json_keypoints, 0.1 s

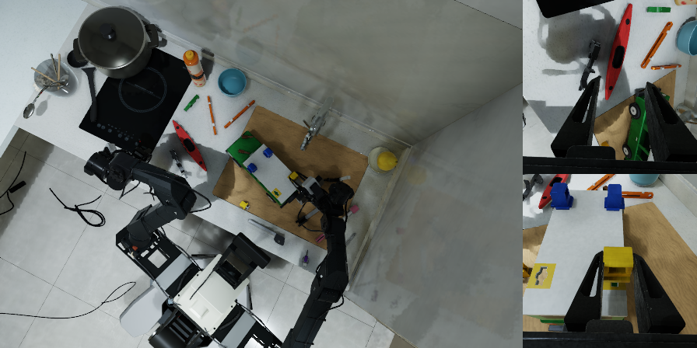R 466 42 161, 9 94 -34, 100 -9 0, 24. L 184 464 213, 53 23 -82, 84 -2 54, 38. Camera 237 8 1458, 12 10 -99, 65 -76 1
{"right": {"points": [455.7, -70.7, 201.2, 444.5, 43.8, 160.8, 488.0, 39.8, 160.8]}, "left": {"points": [120.9, 435.7, 311.1, 208.7, 463.1, 228.7, 159.8, 464.4, 197.5]}}

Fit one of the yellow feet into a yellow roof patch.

{"right": {"points": [455.8, -70.6, 201.3, 456.5, 42.7, 160.5, 476.4, 40.8, 160.4]}, "left": {"points": [120.9, 435.5, 311.0, 208.9, 463.1, 228.8, 159.6, 464.4, 197.3]}}
